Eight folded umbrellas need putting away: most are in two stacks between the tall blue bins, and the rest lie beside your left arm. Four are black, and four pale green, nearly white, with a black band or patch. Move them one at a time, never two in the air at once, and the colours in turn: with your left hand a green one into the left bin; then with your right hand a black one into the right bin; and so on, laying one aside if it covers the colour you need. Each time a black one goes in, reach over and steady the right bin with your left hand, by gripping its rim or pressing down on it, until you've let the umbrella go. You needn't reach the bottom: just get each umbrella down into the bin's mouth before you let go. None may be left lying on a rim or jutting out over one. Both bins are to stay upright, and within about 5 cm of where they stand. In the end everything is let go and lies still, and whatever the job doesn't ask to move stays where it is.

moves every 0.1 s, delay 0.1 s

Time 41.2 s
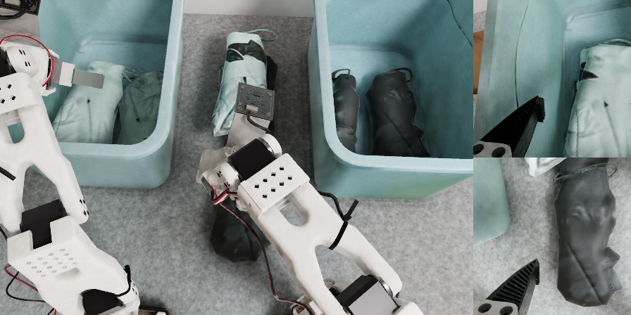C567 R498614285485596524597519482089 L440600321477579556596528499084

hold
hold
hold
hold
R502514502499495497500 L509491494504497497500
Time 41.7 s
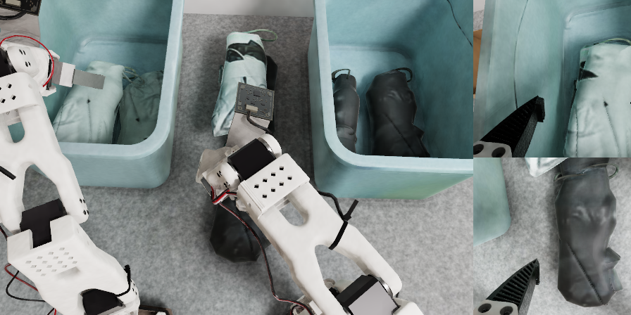C567 R498614285485596524597519483089 L440600321477580556596528499084

R503527505498490494500 L517483488507495495500
R506537502496490493500 L525476481510493491480
R506539501496493495500 L529473478512492488480
R506532500497497496500 L528475480511494489460
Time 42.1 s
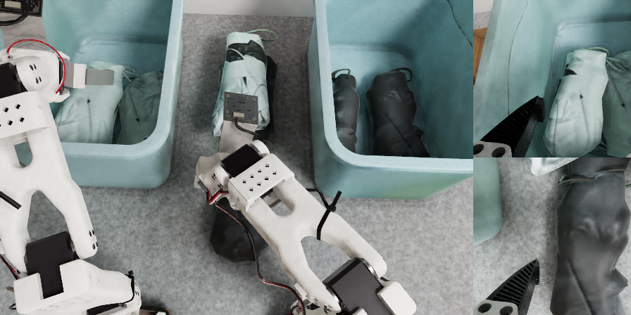C567 R497627287487597522599515495089 L450589315480572566598517510067

R505525499497499497500 L524480483508496490460
R507514498498500498493 L517485487506498492460
R511507496498502498493 L512489490504498494464
R508503497499501499460 L506496495502498496476
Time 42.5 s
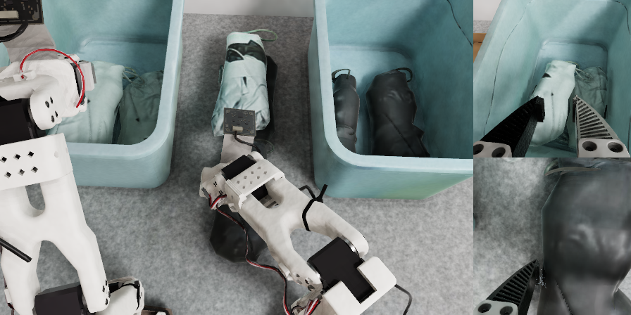C567 R499633287489597520599512493084 L458582309486568572599505515008

R505502498499500499460 L502499499501499498493
R505502498499500499468
R503502498499499499477
R503502498499499499478
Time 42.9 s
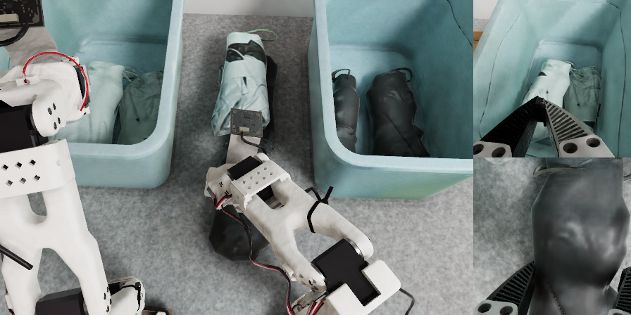C567 R500633288489597521599513492063 L458581309486567573599504515000

R503502498499499499478
R502501498
R501488492501500501490
R500475485503500503490
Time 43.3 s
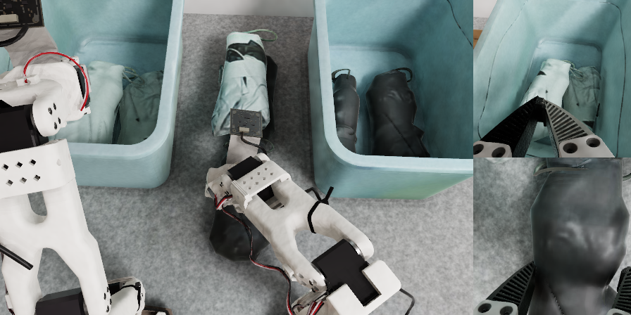C567 R501633286490597520599512493063 L459582308487567573599503515000

R498468484504500505490
R495463489506501507490
R497475493504501505490
R497484498504501504490
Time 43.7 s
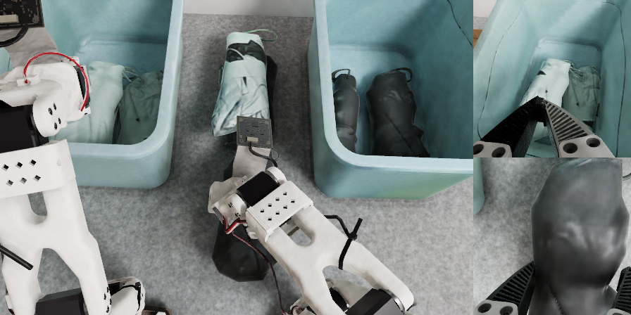C567 R501623279487597521599515494063 L459582308487567573599503516000

R497489501503501503490
R497492502502501502490
R497493503503501503490
R497493503503501503490
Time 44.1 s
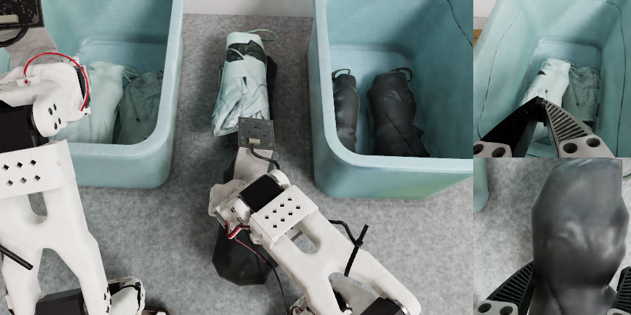C567 R501622279486597522599515494063 L459582308487567573599503516000

R496493503503501503490
R496493503503501503490
R497493503503501503490
R499496502
hold
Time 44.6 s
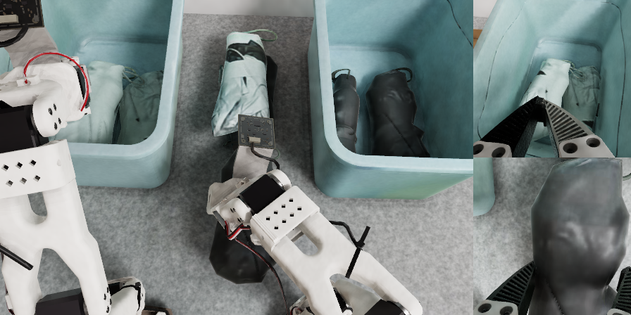C567 R500621279484596524598517494063 L459582308487567573599503516000

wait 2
R503483502506496502490
R506467503511493503490
R510451507519490504490 L517500498502506498500
R514442508523489502490 L535500497504512495500
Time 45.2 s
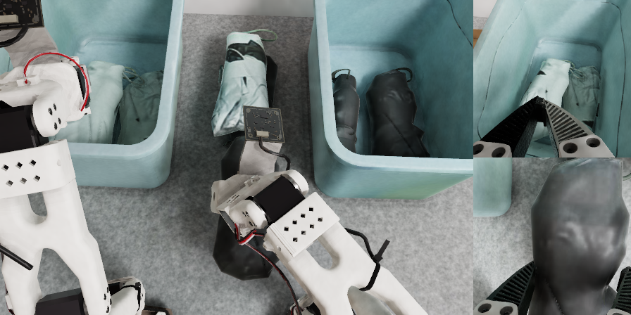C567 R503609280478591535598521506063 L462582308490567573599502512000

R518439511525492500490 L551499496505517492500
R520440514526495498490 L561500494505521490500
R528445519526500494490 L564500494505522488500
R534450523524505490490 L564500494503522488500
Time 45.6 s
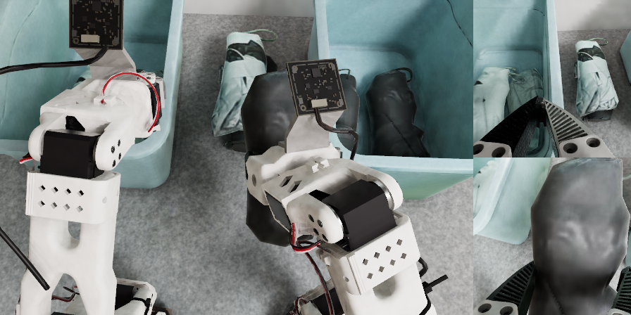C567 R510587285474576560596516521063 L483581306517561577598489487000

R542463527517510485490 L565500493501521488500
R549472530514512481490 L565501494500519487500
R547490528506512483490 L564504494499517487500
R541500525501510486490 L562506494499515487500
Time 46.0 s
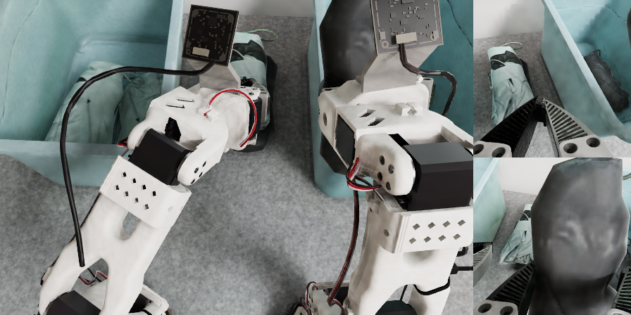C567 R530574298501563578599490507063 L515583303554553566584469456000

R532504521499506488490 L548515495499510491500
R527504516500504491490 L534525497499507495500
R523507515500503492490 L516528499499503498500
R523511514498503493490 L504527499
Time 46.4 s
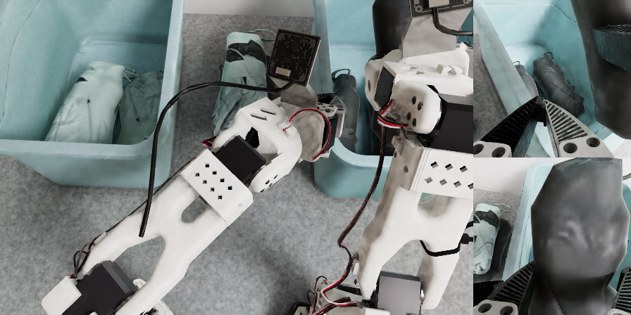C567 R542576305515562577597477499063 L531591302566547559575461447000

R527526516492503494490 L500518500
R532537519488504495490 L499517500
R527543516486504499490 L499514499498500503500
R520543512485503502490 L498513499497500503500
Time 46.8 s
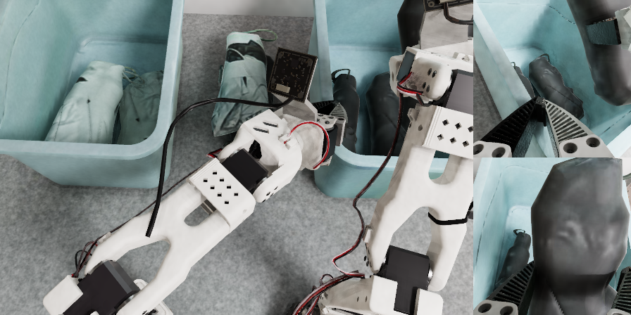C567 R553589311522572566596473497063 L532590303568540561573459445000

R513541509485502504490 L498513499496500504500
R508536507487503505490 L498513499496500504500
R504523505492502504490 L498513499496500504500
R503517502494502504490 L498513499496500504500
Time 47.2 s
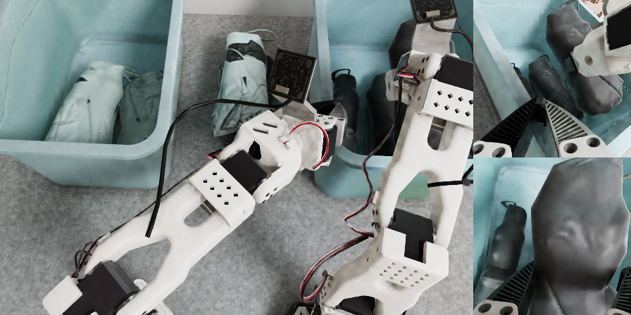C567 R555604313518586548598479501063 L532590303569539561573459445000

R502508501497502502490 L498512499496500504500
R502501501 L499510499497500503500
R502498501 L499509499498500503500
R502500500 L499507499498500502500
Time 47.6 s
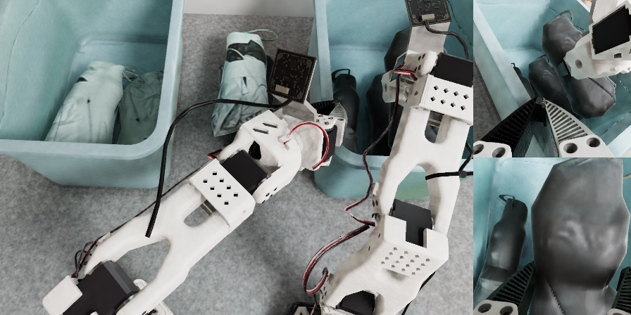C567 R555606313517588545598481500063 L532590303569539561573459445000

L499507499498500502500
L499506500
L499505499
L499505500
L500504500
L500503499
L499503499
R500499500501500500522 L499503500
R501498500501500500522 L500503500
R500499500500500500517 L500503500
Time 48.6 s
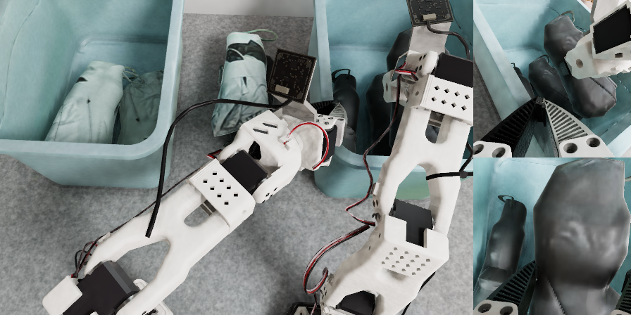C567 R556604314518585549598480499080 L532590303569539561573459445000

R499504499498500501505 L499503500
R499507498496500502500 L499503499
R499507498496500502500 L500503500
R497495493502505503500 L498486501496497499500
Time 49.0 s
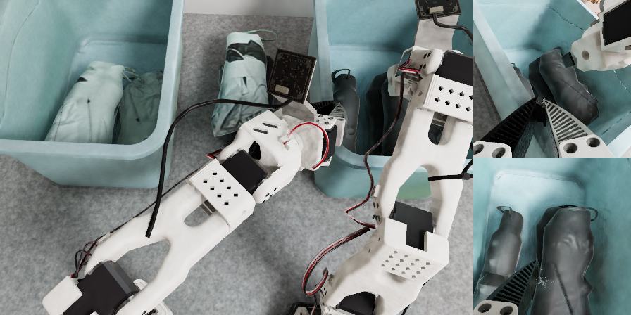C567 R556602315519583552598479498084 L532590303569539561573459445000

R494489487505509505500 L496469501493495497500
R490480481511513507500 L492470505482485487514
R488476478514515509500 L490471510474473475507
R490478480512513508500 L488478513473469473521
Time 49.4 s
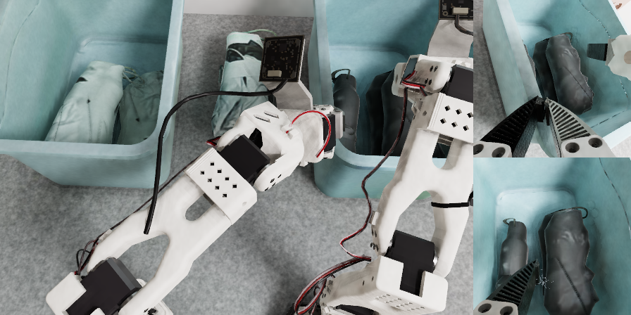C567 R553591307524574562596491475084 L528591303560557556576438482009

R492483484510511508500 L489484513476468472516
R493490488506507507500 L490483513479467471531
R493495491503504505500 L491483513480466471522
R495503495499501504500 L492483513481464471533
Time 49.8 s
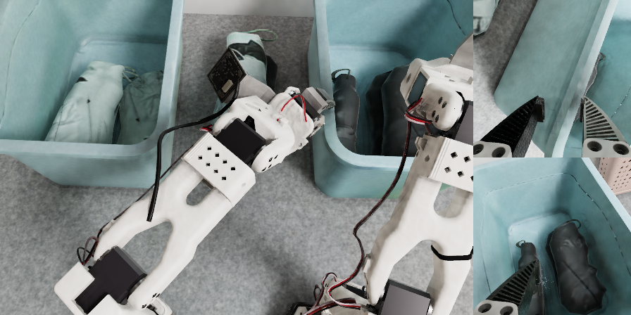C567 R551583303527564572592504462084 L521599305549570552546428553041

R497507498497500502500 L492482513482463471523
R498509499495500502500 L493481515485463471533
R497508500496499502500 L493483516486462472522
R498508499496499502500 L493483515486461473520
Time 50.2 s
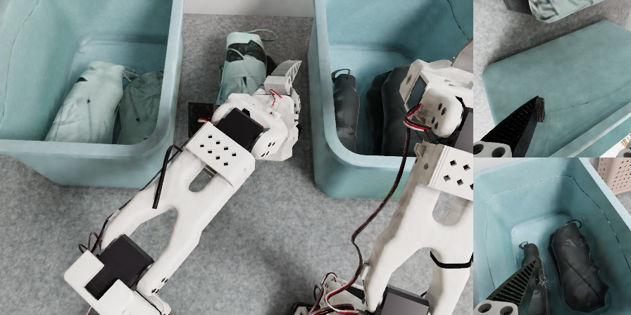C567 R551583302527564572592505461084 L516606307540578549483454587081

R498507500496499501500 L494483516487460474510
R498506500497499501500 L494483517489459475505
R499504500 L494483517491458475500
R500503500 L495483517494462478500
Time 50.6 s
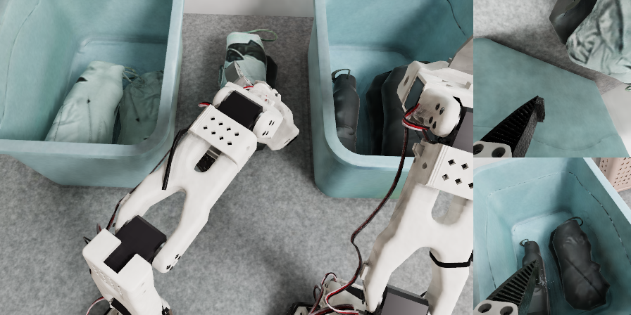C567 R551584302526566571592505462084 L511611308529585543423494564090

L496482517497467480500
L499479515502475483500
L501477514505482486500
L503475513508491490500
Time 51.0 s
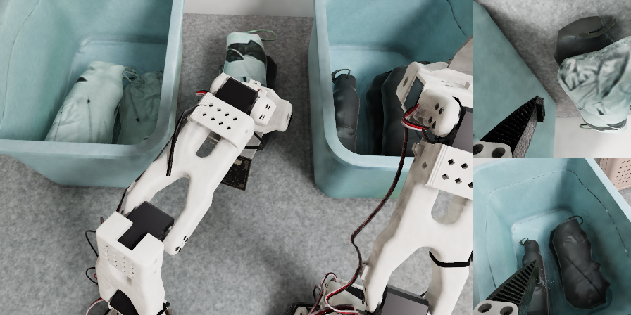C567 R550584302526566571592504462084 L509614310523589539405513527090

L504474513511498492500
L505473512512499492500
L506473511513500492500
L505473511512500492500
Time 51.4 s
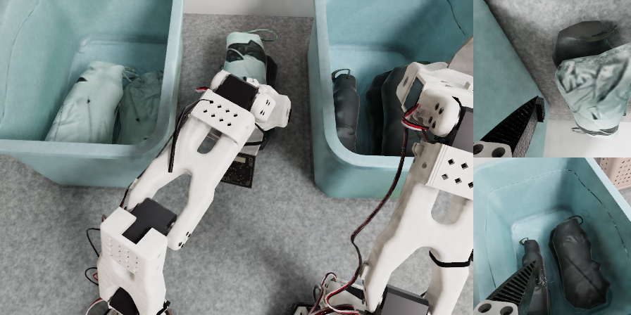C567 R550584302526566570592504462084 L509615310523589539404513526090

L506473511512500492500
L504479509510500494500
L502487506506500496500
L502492504504500498500
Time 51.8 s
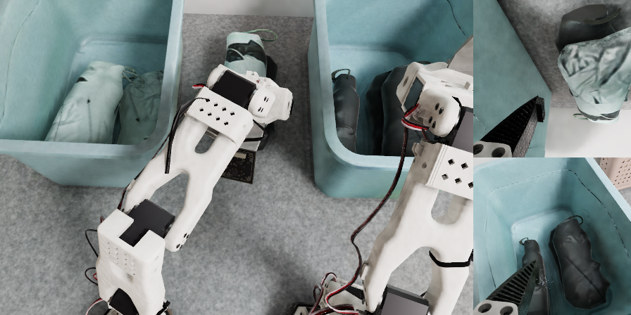C567 R550584302526566570592504462084 L510610312526585545405515526090

L501495502
L500497501
L500498501
hold
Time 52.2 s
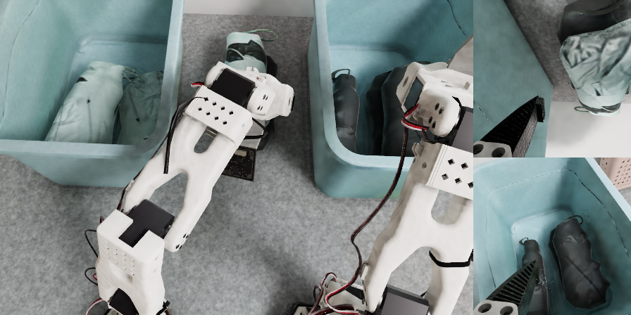C567 R550584302526566570592504462084 L510609312527584546405516526090

hold
L502508515505500498500
L503518529509500498500
L503531530507500500500
L503535529507500500500
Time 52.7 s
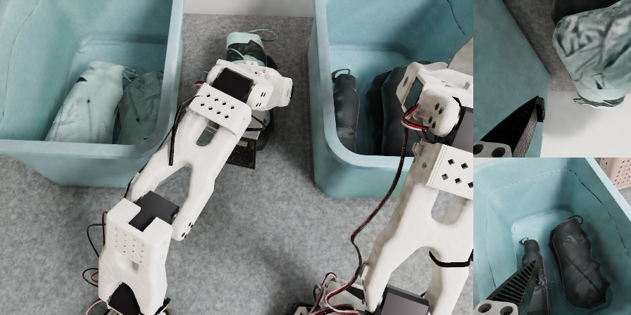C567 R550584302526566570592504462084 L511615322530577556405516527090

L501531519503500501500
L500525510
L498514505500500501493
L493507501499499501493
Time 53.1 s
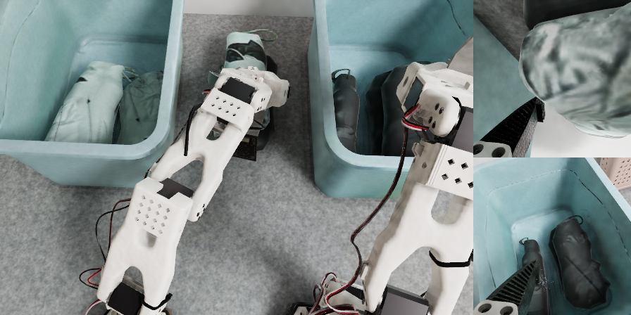C567 R550584302526566570592504462084 L511625329529576559405515527088

L495504499499499501460
L498504498499500501460
L499504498499501501469
L502505496498502502480
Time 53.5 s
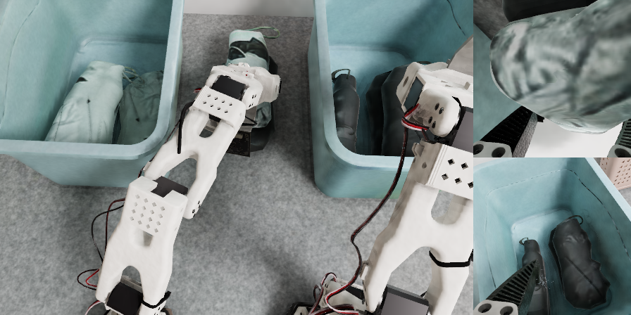C567 R550584302526566570592504462084 L509623330527574562404515524060

L504505496498502502483
L504505496498502501483
L503504497499501501483
L503490497501501499490
L502476496504501498490
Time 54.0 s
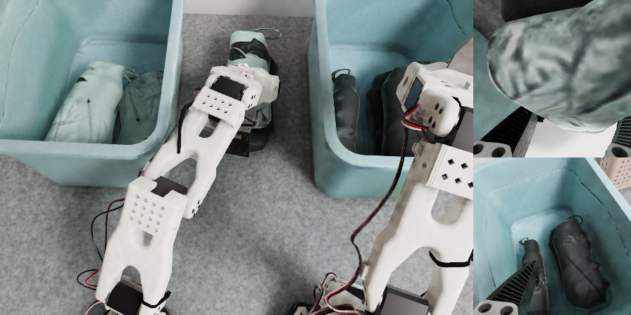C567 R550584302526566570592504462084 L509624330527574561404515524058

L502468497507501497490
L501462499509500495490
L499466503509499495490
L498472505508499496490
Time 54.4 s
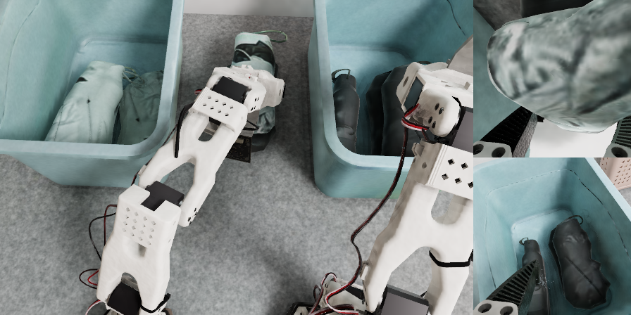C567 R550584302526566570592504462084 L510617327530573562405515528058

L498483504505499497490
L499484505506499497490
L499484505505499497490
L498483505506499497490
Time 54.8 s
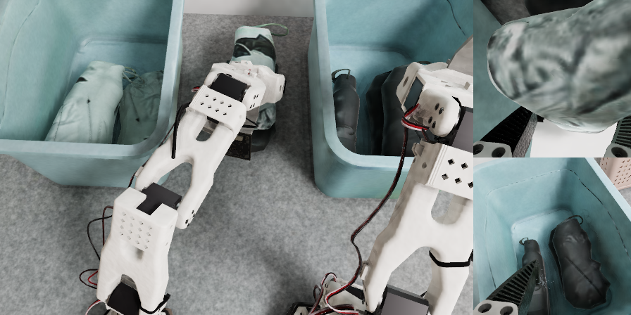C567 R550584302526566570592504462084 L510617326529574561405515527058

L498483505506499497490
L499482506506498496490
L499487505505499497490
L499491503504499498490
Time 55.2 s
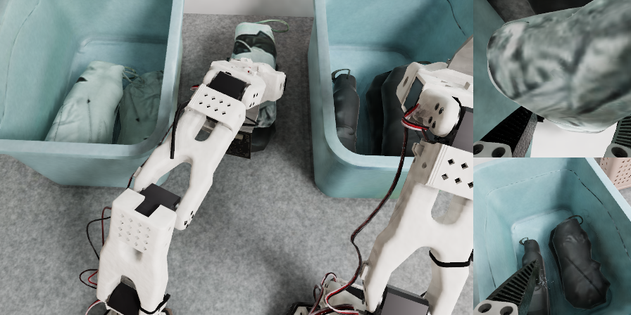C567 R550584302526566570592504462084 L510615327530572563405516528058

L499495502
L499498501
L499502500
L499502500
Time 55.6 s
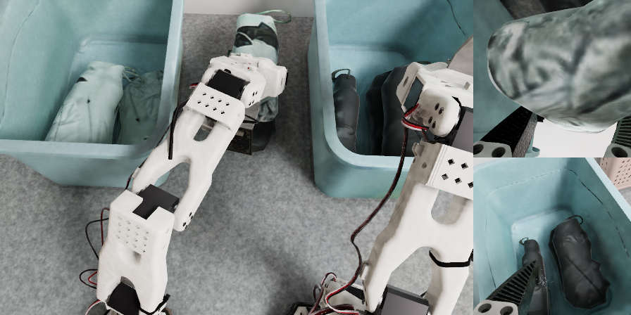C567 R550584302526566570592504462084 L510613327531569565405516528058

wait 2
L498485494501502501490
L498470487503503500490
L495451481508504499490
L493442476509505500490
R484502504499493501500 L482446476509502501490
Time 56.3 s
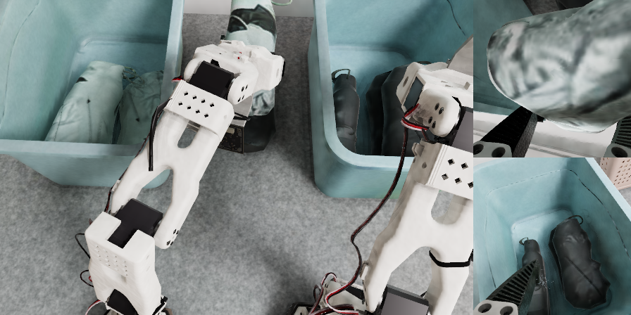C567 R550584302526566570592504462084 L507598322533566568406515531058

R468502509499487502500 L474447478512500502490
R453504514498481503500 L456460490511492504490
R444505516497477503500 L441476503509485507490
R440506518496477502500 L438497513503482509490
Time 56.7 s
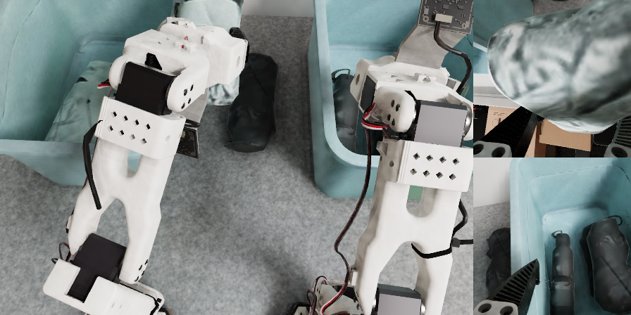C567 R532587307504570571599506489084 L489579317522557580403504524058

R441504518498478502500 L441508519500481508490
R443509519499482503505 L453528523494486507490
R444515521498485503505 L463545524488490506490
R456527523498492504505 L478552516483495504490
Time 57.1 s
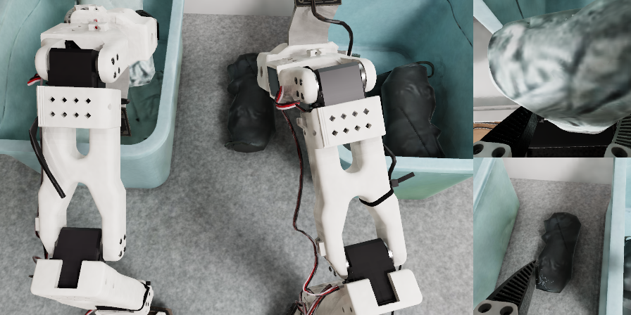C567 R508593314483575563598509517088 L468589325498563578400495502058

R468537524499498506500 L489550508481498502490
R483543519498503505500 L496537505485500501490
R493545514497505504500 L498527503488500501490
R499533510498505503500 L499510502495500500528
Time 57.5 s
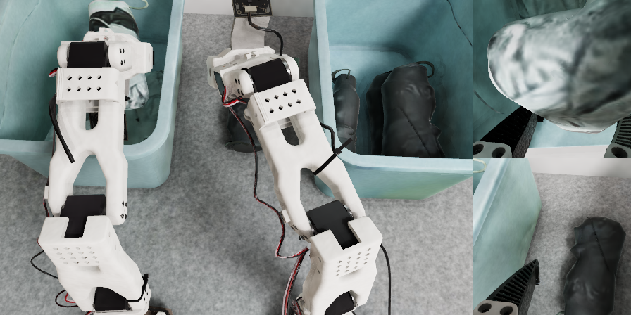C567 R499608323478574563597516515090 L465606326496580560400494501058

R501525507498504502500 L499499501500501501528
R501510505500503502500 L500497500500501501520
R501503502 L500507498496500500505
R500499502 L500510498495500500500
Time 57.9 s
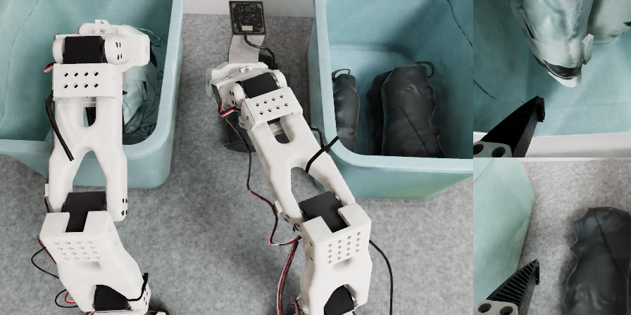C567 R498615324478575562598518513090 L464601328496575566400494501084

R501500502 L500511498495500500500
R501499502 L500510498495500500500
R500499502 L500511498495500500500
L500508498496500500500
